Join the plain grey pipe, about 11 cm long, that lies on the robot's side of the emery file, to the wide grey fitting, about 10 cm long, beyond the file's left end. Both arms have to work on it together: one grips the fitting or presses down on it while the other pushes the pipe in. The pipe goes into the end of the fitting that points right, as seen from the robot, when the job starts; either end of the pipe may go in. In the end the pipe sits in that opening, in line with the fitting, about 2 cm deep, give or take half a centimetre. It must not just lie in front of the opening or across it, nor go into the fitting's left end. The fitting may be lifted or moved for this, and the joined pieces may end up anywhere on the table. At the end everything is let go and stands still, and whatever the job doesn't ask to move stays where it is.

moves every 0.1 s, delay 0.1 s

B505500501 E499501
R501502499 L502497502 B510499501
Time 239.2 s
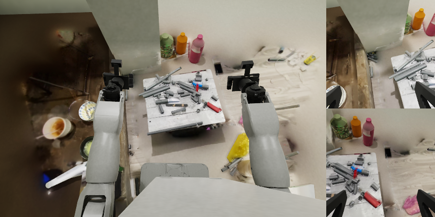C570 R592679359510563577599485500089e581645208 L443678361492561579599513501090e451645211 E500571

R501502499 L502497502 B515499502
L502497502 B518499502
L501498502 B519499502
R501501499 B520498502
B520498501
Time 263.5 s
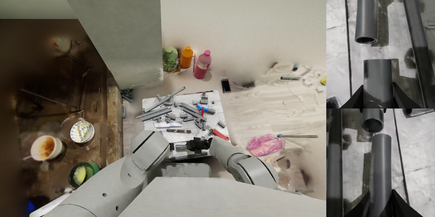C570 R534782283433574500498498600026e566641241 L502781278553585503505500400033e491629260 E500571

R493501496e498500501
R497501499
hold
hold
hold
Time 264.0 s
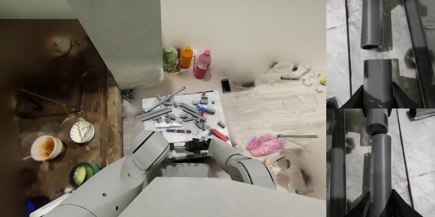C570 R531782281432574499497498600026e564641241 L502781278553584503505500400033e491629260 E500571

hold
hold
hold
hold
hold
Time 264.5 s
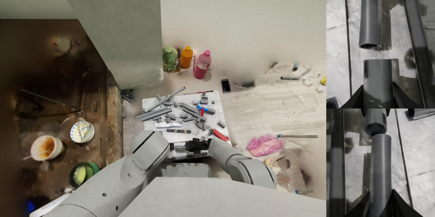C570 R532782282432574500498498600026e564641242 L502781278553584503505500400033e491629260 E500571

R499501500 L500501502
R498501501499499500490 L500501504
R497501501500498500490 L500501506
R496501502500497500490 L499501506
R495500507 L499501505
R494501505 L499502504
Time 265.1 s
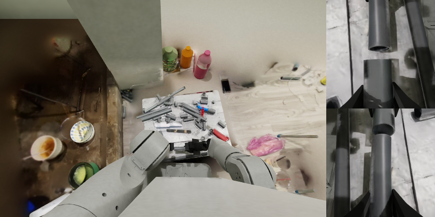C570 R531782280432574498496499600026e563640244 L501780279554584503505500400033e491628260 E500571

R496501502 L500501503e496500505
R498502501 Le497499505
R501502501 L498501502
R501502501 L498501504
R501501502 L499502501
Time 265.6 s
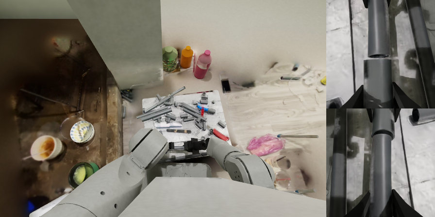C570 R529782281432573497495499600026e563640244 L502780280554584503505500400033e490628261 E500571

R501501502
R501501502 L500502499
hold
R501502500
hold
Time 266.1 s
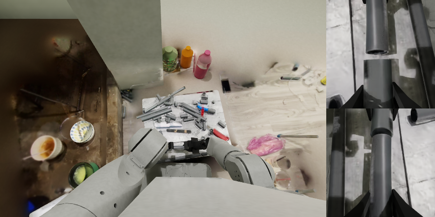C570 R529782282432573498495499600026e563640245 L501780280553585502505500400033e490628261 E500571

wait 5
R497501500
R494501499
R493501499
R492502499
R491502499
R493501499
R493500499500500499490 Le496499506
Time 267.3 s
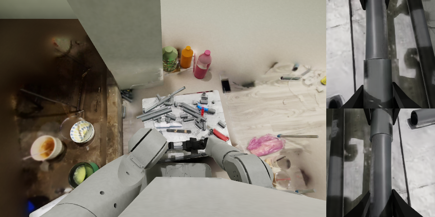C570 R527782282432574498495499600026e562640244 L501780280553585502505500400033e490628262 E500571

R492500499500500497490 Le496499507
R490498500e502514457 Le498498506
R489498495500502498490e501512458 Le501498506
R492499494500501496490 L502500498
R495499497500500497490
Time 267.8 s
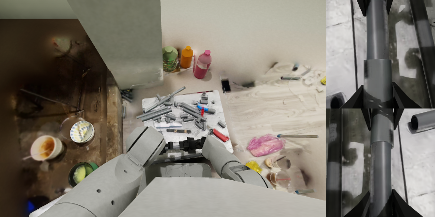C570 R524781282436577498495499600026e561643232 L500780280553585503505500400033e488628263 E500571

R497500499
hold
L499501501
L499501501
L498501501
